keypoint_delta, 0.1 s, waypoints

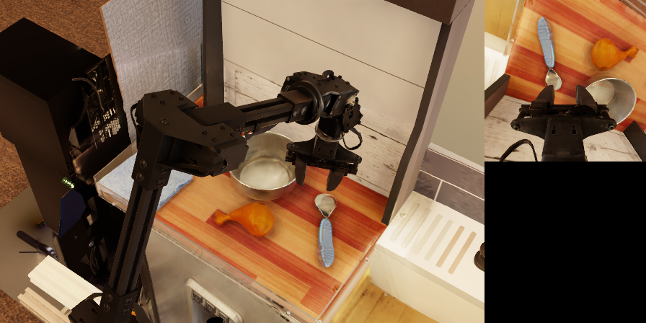R 103 701 583, -8 100 2, -98 -8 18, 32. Camera 775, 0 75 66, 100 0 0

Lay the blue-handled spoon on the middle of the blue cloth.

R502508484505501496492499503
